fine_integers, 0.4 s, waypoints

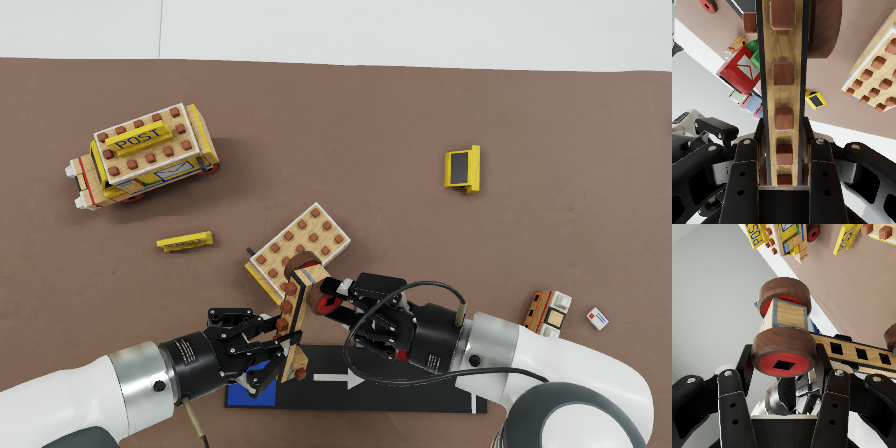R 440 4 317, 32 89 -32, -61 -7 -79, 52. L 398 64 264, 27 -79 -55, 63 58 -52, 32. Camera 450 10 878, 15 -2 -99, 0 -100 2
44048,377,31747,-17016,8476,1619,5152,39837,6387,26392,6697,22748,-10408,3187

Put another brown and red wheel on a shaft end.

44357,587,31250,-17028,8601,1771,1206,38744,4898,27582,7322,22454,-10538,38
